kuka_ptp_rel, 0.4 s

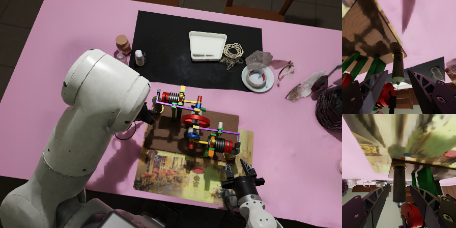R joints -49 -10 1 -123 -118 1 15, 373 -151 88, 68 49 -55, -58 81 0, 46. L joints -40 -99 107 -131 0 36 22, 381 233 119, 56 -7 -83, 14 99 0, 46. Camera 152 -5 960, 28 17 -95, 53 -85 0

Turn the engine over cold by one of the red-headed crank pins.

R: PTP_REL {A1 0.00, A2 -0.35, A3 0.01, A4 -0.03, A5 0.84, A6 -0.26, A7 -0.15}
R: GRIP(45.7)
L: GRIP(46.3)
